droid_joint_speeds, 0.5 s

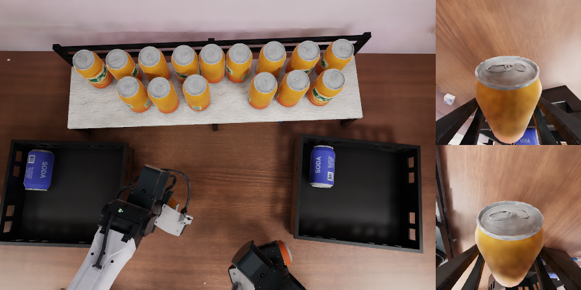R joints 45 72 43 -57 8 -63, 153 -122 81, 14 -5 -99, 94 32 12, 66. L joints -19 92 62 -53 -6 98, 288 170 83, 13 6 -99, -89 44 -9, 66. Camera 297 -4 849, 19 2 -98, 1 -100 -1

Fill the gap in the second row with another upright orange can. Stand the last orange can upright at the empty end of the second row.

[-0.20, -0.04, 0.07, 0.40, -0.07, 0.27, 0.73, 0.29, 0.04, 0.22, 0.18, 0.32, -0.24, 0.74]
